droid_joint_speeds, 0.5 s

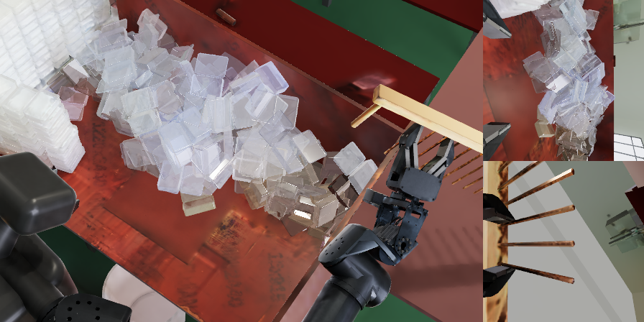R joints -71 -60 65 -69 66 16 -25, 688 -433 556, 83 27 49, -50 76 42, 61. L joints 72 13 7 -150 10 5 -1, 248 233 152, 94 -14 -31, -15 -99 -1, 107. Camera -42 -631 1457, 41 38 -83, 69 -73 0

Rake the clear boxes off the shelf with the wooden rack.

[0.10, -0.06, 0.03, -0.80, 0.17, 0.35, 0.67, 0.82, 0.00, 0.00, 0.00, 0.00, 0.00, 0.00, 0.00, 0.00]
